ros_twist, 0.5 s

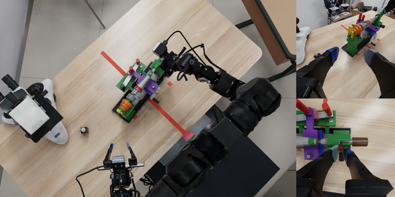R 342 -104 175, 49 7 -87, 15 -99 0, 10. L 217 240 218, 75 -61 -26, -63 -78 -1, 50. Camera 67 239 1402, 17 -16 -97, -69 -72 0

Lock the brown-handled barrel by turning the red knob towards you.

right_twist: {linear: {x: -0.003, y: 0.001, z: 0.000}, angular: {x: 0.00, y: 0.00, z: 0.00}}
right_gripper: {position: 0.004}
left_twist: {linear: {x: 0.000, y: 0.000, z: 0.000}, angular: {x: 0.00, y: 0.00, z: 0.00}}
left_gripper: {position: 0.050}
